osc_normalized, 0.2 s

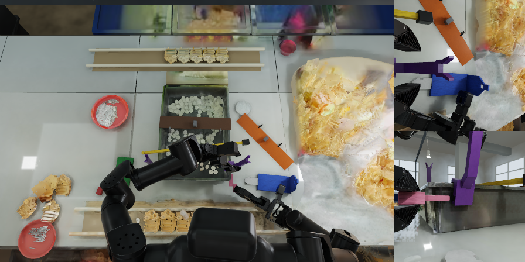R 269 -132 67, 51 86 0, 0 0 -100, 20. L 375 -126 184, -1 -71 -71, -100 1 0, 50. Camera 74 59 1389, 35 0 -94, 0 -100 0

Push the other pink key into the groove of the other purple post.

[0.000, 0.000, 0.000, 0.000, 0.000, 0.000, 1.00, -0.003, -0.038, -0.045, 0.000, 0.000, 0.000, 0.05]
